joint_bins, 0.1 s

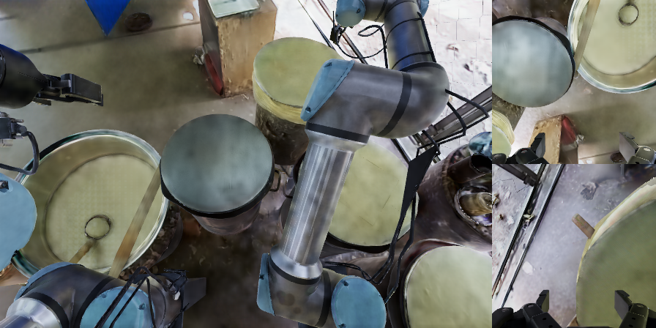R joints 73 -38 44 -116 -101 -63, 892 -425 171, 26 -27 -93, -64 67 -37, 79. L joints 71 -127 112 -103 -83 -15, 371 289 416, 47 -2 -88, 3 100 0, 88. Camera 80 2 750, 42 -4 -91, -4 -100 3

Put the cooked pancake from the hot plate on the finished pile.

128 127 129 128 128 128 255 128 128 128 128 128 128 255
